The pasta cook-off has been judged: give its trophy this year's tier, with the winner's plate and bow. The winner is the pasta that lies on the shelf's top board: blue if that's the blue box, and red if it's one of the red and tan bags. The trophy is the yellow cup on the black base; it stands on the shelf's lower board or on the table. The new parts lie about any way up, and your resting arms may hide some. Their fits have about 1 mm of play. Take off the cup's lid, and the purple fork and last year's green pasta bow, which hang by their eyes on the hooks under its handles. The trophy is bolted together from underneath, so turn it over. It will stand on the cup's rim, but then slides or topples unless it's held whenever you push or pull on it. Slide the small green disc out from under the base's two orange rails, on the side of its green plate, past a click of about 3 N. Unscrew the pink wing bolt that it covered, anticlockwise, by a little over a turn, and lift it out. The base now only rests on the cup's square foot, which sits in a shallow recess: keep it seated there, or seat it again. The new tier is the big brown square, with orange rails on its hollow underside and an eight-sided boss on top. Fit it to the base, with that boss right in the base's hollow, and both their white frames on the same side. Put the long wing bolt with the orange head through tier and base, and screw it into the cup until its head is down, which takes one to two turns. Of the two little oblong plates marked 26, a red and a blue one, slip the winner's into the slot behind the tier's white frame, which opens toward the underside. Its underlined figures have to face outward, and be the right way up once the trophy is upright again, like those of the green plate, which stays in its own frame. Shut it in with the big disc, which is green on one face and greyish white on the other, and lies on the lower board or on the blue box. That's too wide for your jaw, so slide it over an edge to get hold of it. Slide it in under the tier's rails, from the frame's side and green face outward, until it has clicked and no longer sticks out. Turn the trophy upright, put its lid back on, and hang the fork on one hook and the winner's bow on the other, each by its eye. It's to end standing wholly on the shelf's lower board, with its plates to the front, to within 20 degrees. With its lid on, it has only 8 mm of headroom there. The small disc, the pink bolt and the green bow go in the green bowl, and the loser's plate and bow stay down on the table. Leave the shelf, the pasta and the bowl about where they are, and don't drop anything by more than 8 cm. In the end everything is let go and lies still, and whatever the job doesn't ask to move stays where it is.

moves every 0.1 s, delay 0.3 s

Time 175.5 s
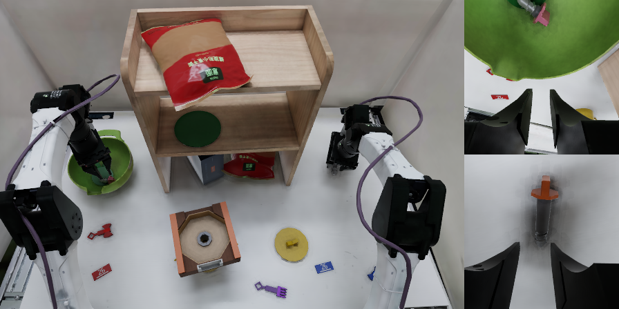C556 R586703380507591541597503476036 L412679353496600505583500556020

R508485507504504495500 L500497501
R506487505503503496500 L500497501
R503491502502502498500 L499496501
R501494500 L500496501
R500495500 L500496501
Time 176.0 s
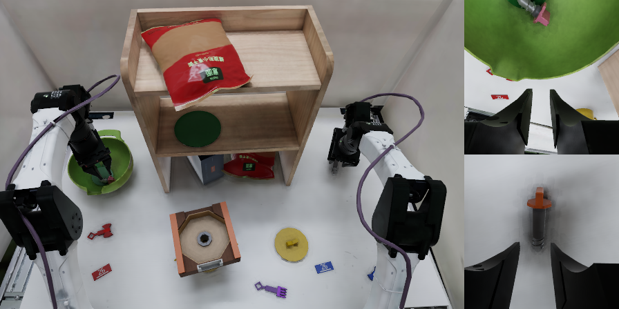C556 R588701383513589544596500472036 L412680353496600505583500556020

R499495500 L500496501
R499495500 L500497501
R499496500 L500498501
R499496500
R499496499
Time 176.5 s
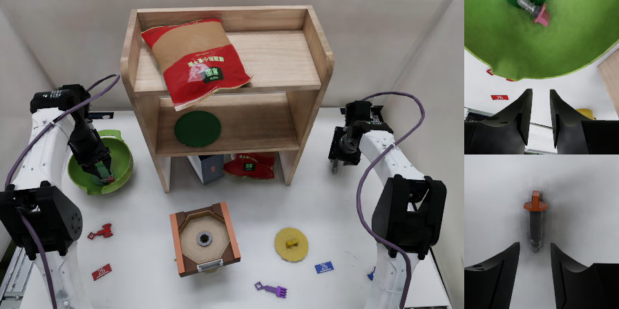C556 R588700383514589544596499471036 L412679353496600505583500556020

R499496499
R499496499
R499498499
hold
R499502499
R499503499
R499503499
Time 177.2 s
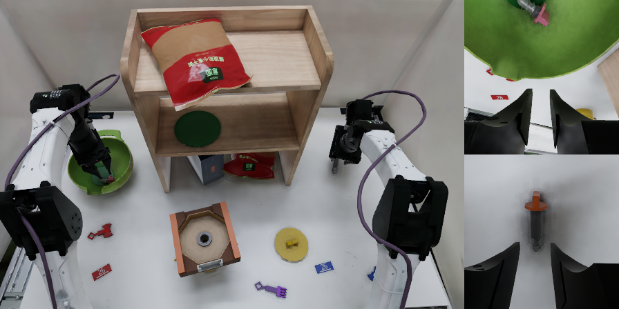C556 R588698383514588545596500471036 L411679353496600505583500556020

R499503499
R500503499
R500503499
R500502499
R500502499
R501510501
R501517502
R502522503
R502522503
R501526502498500499500
R501528501
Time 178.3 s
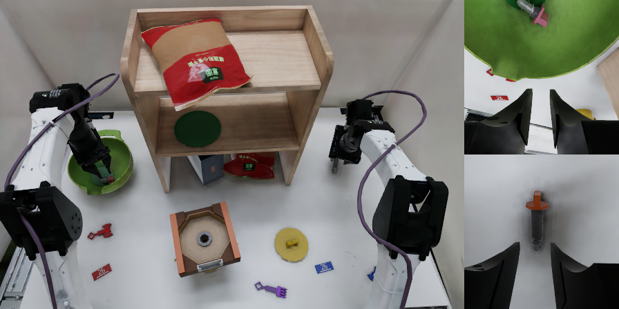C556 R588699384513588546596500471036 L411679353496600506583500556020

R501532501497500499500
R502533499497500499500
R502535498496500499500
R502535498496500499500
R502534500496500499500
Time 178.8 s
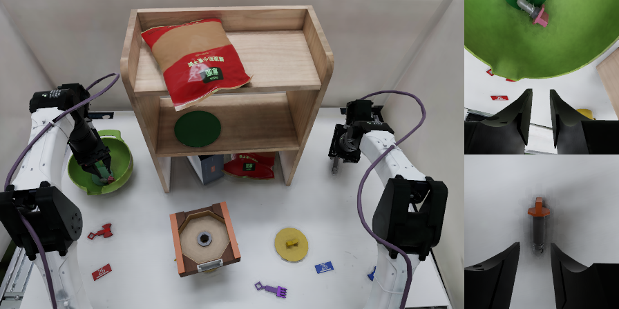C556 R588700385513587548596501472036 L411679353496600506583500556020

R502532499496500499500
R502530498496500499500
R502527497496500499500
R502525497496500499500
R502525496496500499500
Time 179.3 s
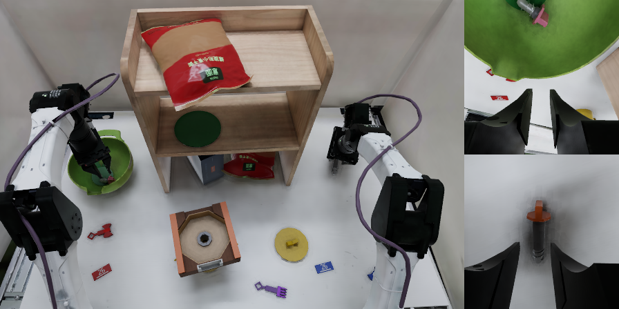C556 R588703386513587548596501472036 L411679353496600506583500556020

R502525496496500499500
R502524496496500499500
R502517496497500499500
R502506499
R501502500
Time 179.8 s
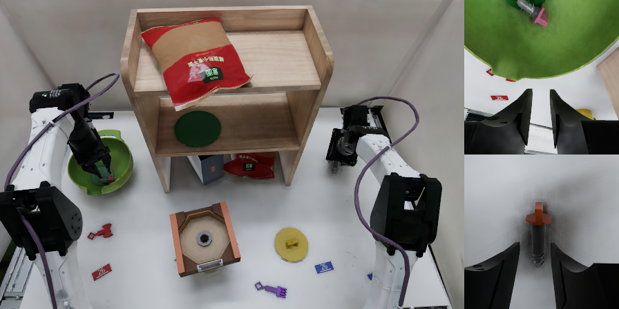C556 R588708385513588545596500471036 L411679353496600506583500556020

R501502499
R501501498
R501502498
R501502498
R500502498
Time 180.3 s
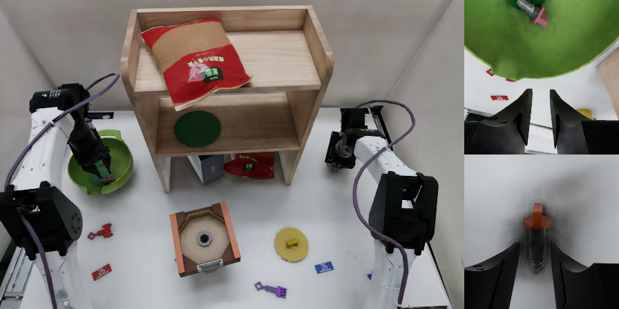C556 R588709385514588546596500472036 L411679353496600506583500556020

R500501498
R500501498
R501501498
R501501498
R501501498499500500464
R500501498499500500464
R500501498499500500476
R499501498499500500485
R499501498499500501485
R499501498499500501485
R499502498
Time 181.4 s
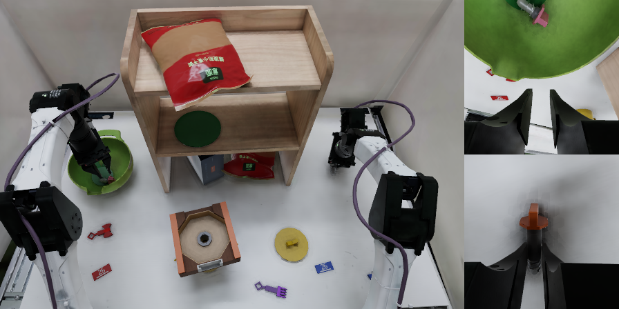C556 R589709386514588546596499472015 L411679353496600506583500556020

R498501498
R498501498
R499501498
R499501498
R499501498
R498501498
R499501498
R499501498
R499501498
R498501499
R498501499
R499501498
hold
R500489499 L500492488506510496509
R499477499 L500483475512521492509
R497466492500498500490 L511471465520534489507
R494457486503495501490 L517457469529542486500
R490447478507491502490 L530454478535548485500
R485438468510486502490 L541460482535553485500
R477426466516481503490 L550468482534554486500
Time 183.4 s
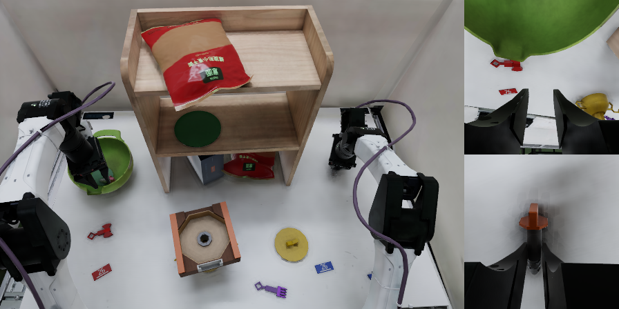C556 R588708381513591540596498472016 L414671341507599516592488537029

R472417470521477504490 L555471481534554487500
R464415472524472505490 L561471481535553488500
R457417474526469506490 L565468481536552488500
R453424473525467506490 L569467481537551488500
R451430472524467507490 L571467480537550488500
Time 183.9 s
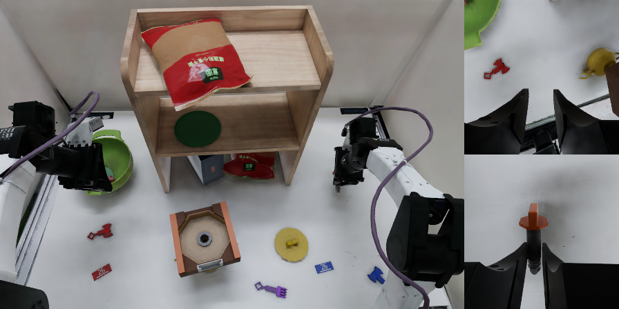C556 R581694359500592540599504491016 L429655330537584540592472473029

R451434474523467506490 L575467479538549487500
R450437473522467506490 L578466478540549486500
R449440473523467506490 L578467480540546486500
R448441472523467507490 L577468482540544486500
R445441470524465508490 L572472489536538486500
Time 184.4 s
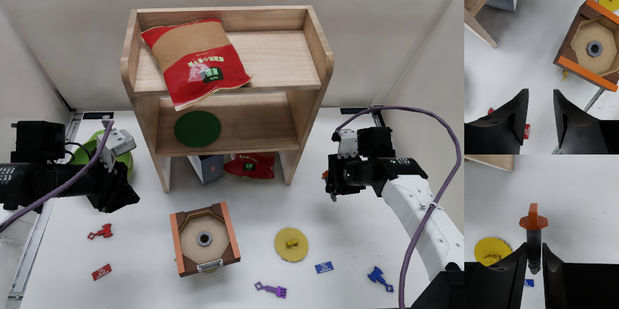C556 R564675343474583550595512529016 L454642319569560540557489418029

R441439469526463509490 L567476496533533487500
R435439467528460510490 L556481503527526489500
R432439465530458512490 L548485506523520490500
R428440467533455513490 L532492508515513493500
R426441470535453515490 L519500509509508495500
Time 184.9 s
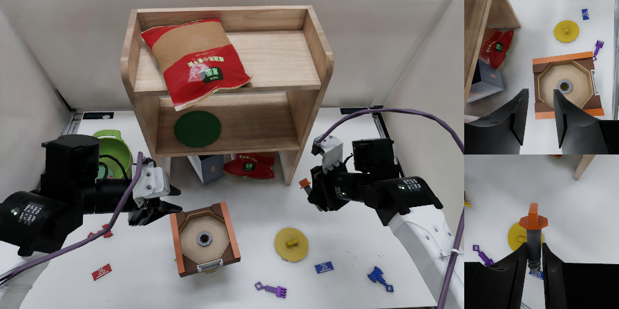C556 R545660328447571546574512566016 L480631312590537523515522404029

R427445479538454517490 L510504508504505497500
R430447487539455519490 L507507507502504498500
R437453499538460520490 L507509505500504499500
R442456509537463520490 L507509505500503499500
R450465518533469519490 L506509504499503499500
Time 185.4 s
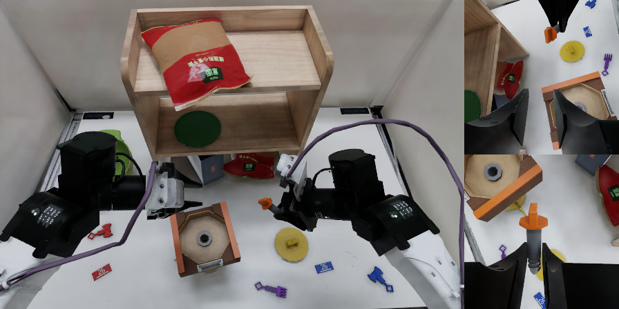C556 R520650314419553524528500596016 L486627312594529519508534406029

R457468521530474518490 L503506503
R470464517526482516490
R480459511522488514490 L500498500
R487456506520492512490
R490457504518494511490
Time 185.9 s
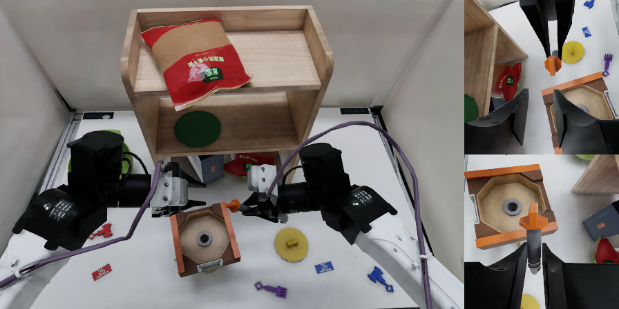C556 R504651317408539504497483599016 L488630314594529516506534406029

R491459504516495510490
R491460504515496510490
R493463504514497509490
R495472503511498507490
R498482501508499504490
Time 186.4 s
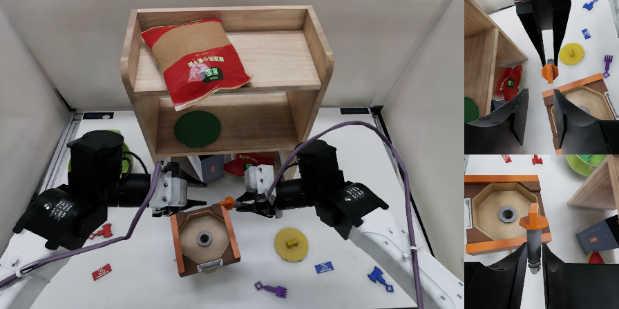C556 R502647318406534502493476597016 L488629314595528515505534406029

R499489501504500502490
R500496501
hold
R501504501
R501504500
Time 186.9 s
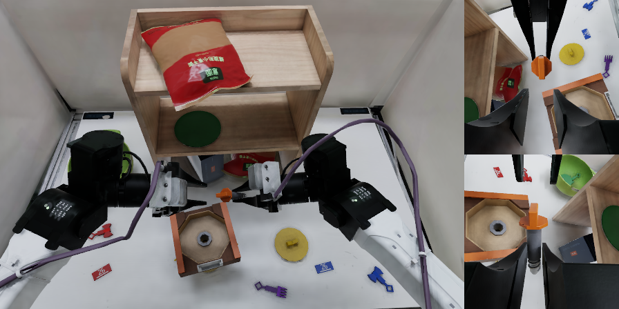C556 R501639318404527502492465593016 L488629314595528515505534406029

R501504500
R501504500
R501504500
R501504500
R501504500
R501504500
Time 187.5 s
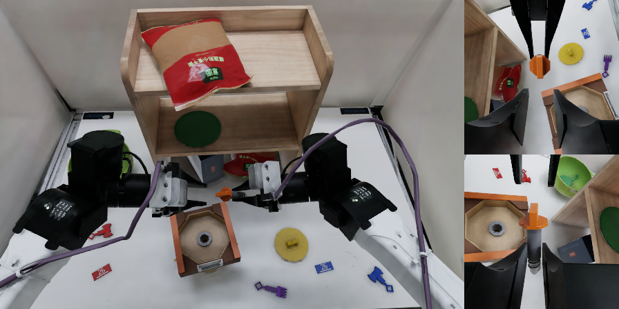C556 R501639318404527502492465594016 L488630314595528515505534406029

R501504500 L507498501500499501500
R501503501 L513498501500498502500
R501503501 L515498503500497502500
R501503501 L515497505500496501500
R500502501 L511495509500495500500
L510493510501496499500
L511493510502497499500
L512492510502497498500
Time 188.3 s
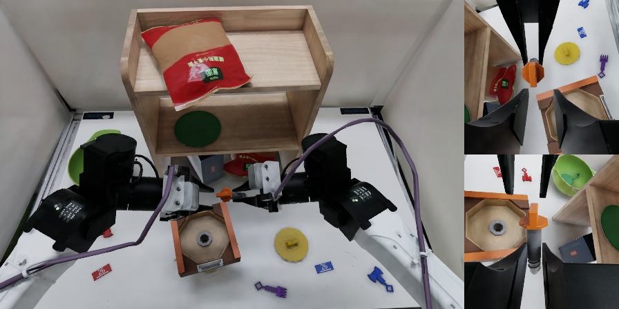C556 R501640318404528503493466594016 L492632312594532514504532405029

L512491509503497498500
L510490509503497498500
L507489508503497498500
L505490508503497498500
L504489508503498498500
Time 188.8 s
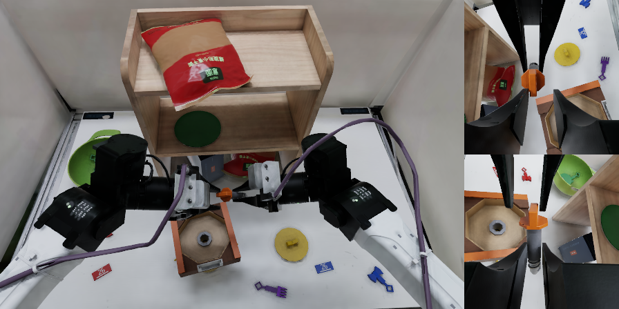C556 R501640318404528503493466594016 L495633313593533515504531405029

L504488507503498497500
L503489506503498497500
L503490505503498498500
L502493503
L501495502
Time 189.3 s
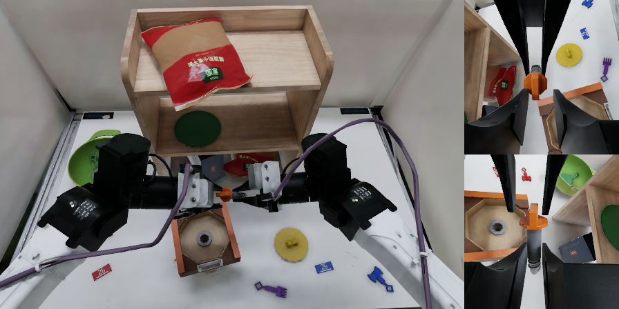C556 R501640318404528503493466594016 L496632314593532516506532405029

hold
hold
L500502500
L500502500
hold
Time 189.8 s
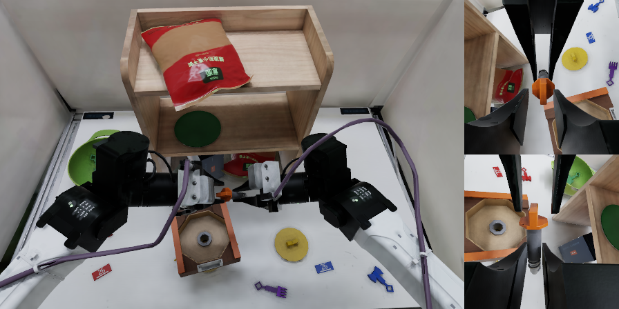C556 R501640318404528503493466594016 L496630315593530518507534406029

hold
L500501499499501500470
L499501499499501500470
L499501499499501500480
R500501498 L500500501500500500493
R500501498 L500499500500500500493
R500501498 L500499500500500500493
R500501498
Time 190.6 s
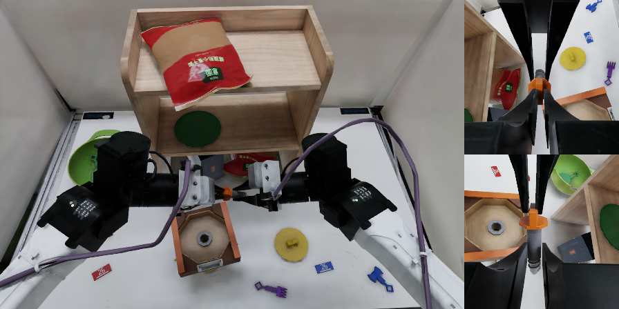C556 R501640319404528504494466594015 L497630315593531517507533406007

R500501498
R500501498
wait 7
R500501499500499500521
R500501499500499500521
R500501499500499500520
hold
R500498503
R500498503
R500497503
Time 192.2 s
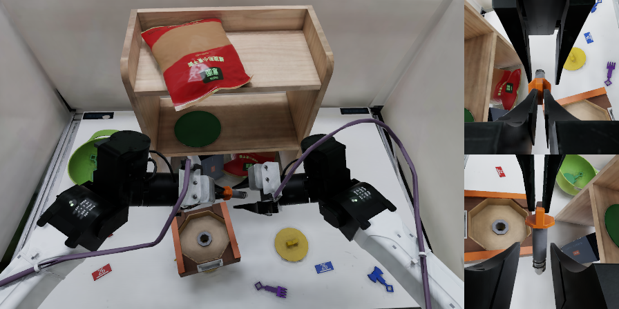C556 R501641318404528501492467594035 L497630315594531517507533406007

R514494502
R529490502
R541489499498508498500
R549487497495515496500
R550486490489528493500 L495507497493492507493
R553491488484539491500 L491512494486484514493
R559501490479551492500 L484519490477474523493
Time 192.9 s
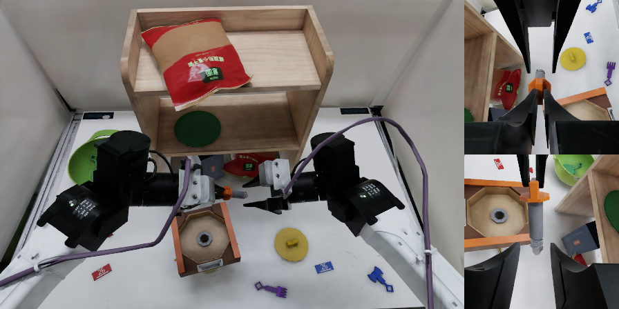C556 R510642320405531506497471596035 L497630315594531517507533406007

R566511493475558493500 L479524487470468529493
R570516495475562497500 L472533487466463533493
R572514496477564501500 L466541487464461536493
R565512496482558503500 L465541486467465533493
R558509496487551505500 L465535485472469529493
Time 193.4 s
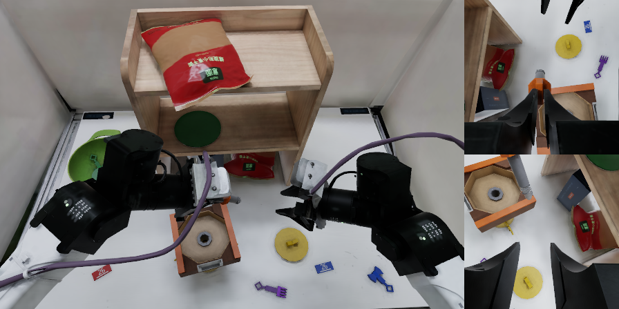C556 R528638314420543543541485590035 L496630313581552529523518404008

R540506500492536504500 L471525487481478521493
R527505503495524503500 L477515488488486514493
R516502505497515501500 L484508491494492508493
R511500505499510501500 L489504494497495505493
R509499504500508500500 L493502495498497504493
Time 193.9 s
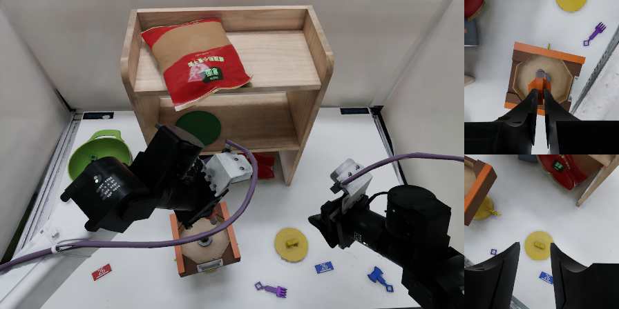C556 R544641312447550569579499561035 L489640310552580530550500413008

R507498504501506501500 L494501495498498503493
R506498504501505500500 L496500496
R504498503501503500500 L498500498
R502497502
R501497501
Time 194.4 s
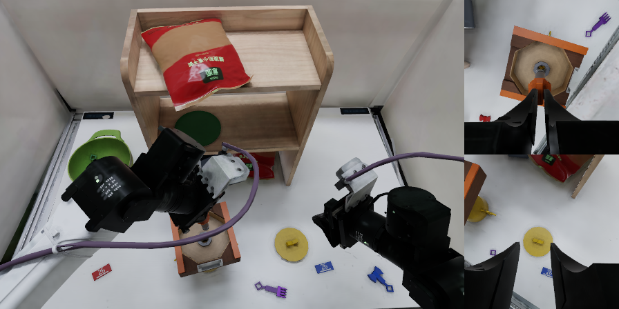C556 R546642312452551571583500556035 L487641308548583530554500416008

R500497500
R499497500
R499497500
R499497500
R499497500
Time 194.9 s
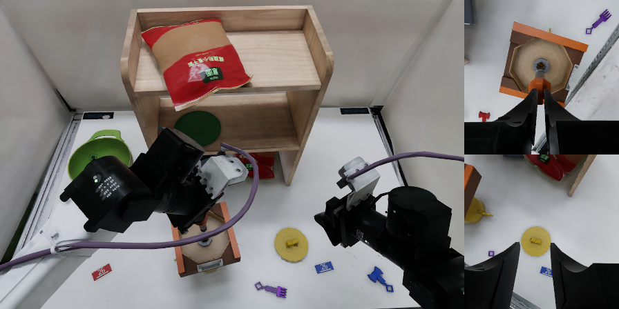C556 R547642313454551572584500554035 L486641308547583530554500416008

R499497500
R499497500
R500498500
R500498501
R499498501 L500509500499500501493
L500519500498500502493
L500525500497500502493
L499530499497499503493
L499524499
L500519500
L499516500
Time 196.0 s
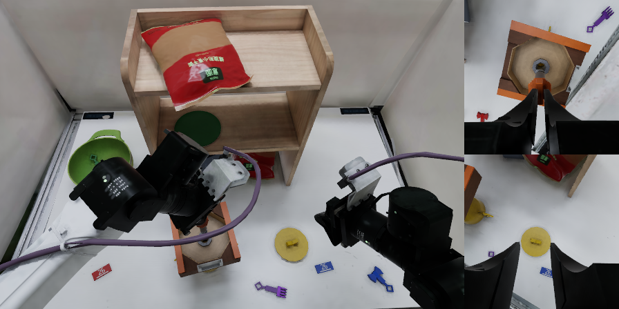C556 R547642313454551573584500554035 L486645308545585528554499416008

L499514500
L498514500
L498515500
L498517500
L498518500
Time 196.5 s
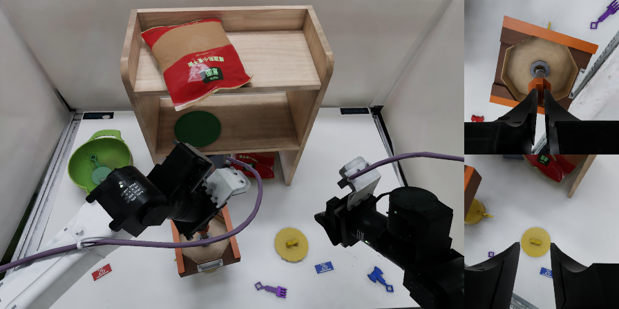C556 R547642313454551573584500554035 L487653308544586526554498416008

L498518501
L498518500
L498517501
L498516500
L498513501
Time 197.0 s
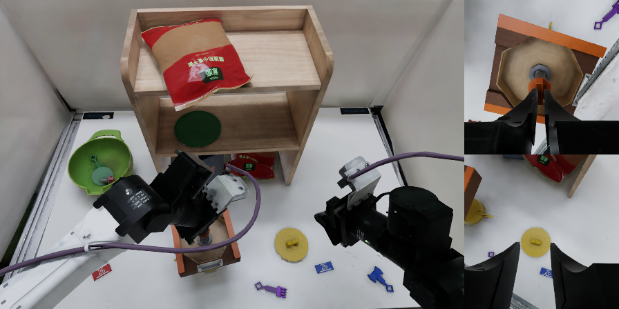C556 R547641313454551573584500554035 L486660308543586526554498416008

L498509500
L498508500
L498508500
L498510500
L498511500
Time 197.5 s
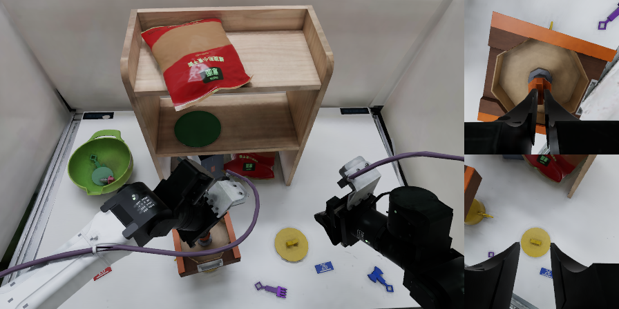C556 R547641313454551573584500554035 L487664308543586526554498416008

L498508500
L498505500
L498502500
L498502500
L498502500
